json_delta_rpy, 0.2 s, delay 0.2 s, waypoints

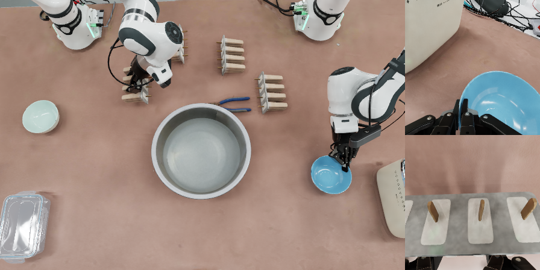R 280 -269 84, 1 -60 -80, 100 1 0, 61. L 628 514 49, 72 20 -66, 43 -88 20, 7. Camera 830 29 1042, -32 -2 -95, 2 100 -3

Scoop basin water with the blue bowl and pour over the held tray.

{"right": {"position": {"x": -0.1, "y": -5.0, "z": -25.0}, "rotation": {"roll": 0.2, "pitch": 0.6, "yaw": -0.5}, "grip": 0.23}, "left": {"position": {"x": -4.0, "y": -1.9, "z": 6.0}, "rotation": {"roll": -0.4, "pitch": 0.5, "yaw": 0.0}, "grip": 0.39}}
